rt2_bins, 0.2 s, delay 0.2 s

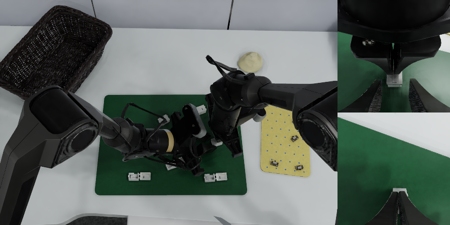R 297 -119 29, 3 -2 -100, -94 -35 -2, 2. L 283 -89 25, 27 -77 -58, -94 -33 0, 29. Camera -120 -2 866, 50 1 -86, 1 -100 -1

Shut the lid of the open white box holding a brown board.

0 129 118 132 127 128 129 249 123 138 132 127 127 128 177
